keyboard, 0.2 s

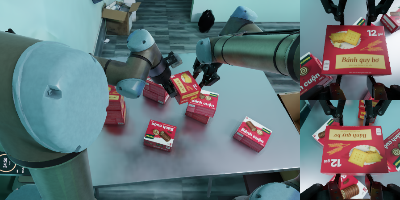R 196 681 612, -40 91 -15, -36 0 93, 48. L 89 683 572, 39 91 15, 37 0 -93, 48. Camera 884, 0 79 61, 100 0 0

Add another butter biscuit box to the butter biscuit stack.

R> a12 r2 w2 q2 L> a10 r2 s3 q2
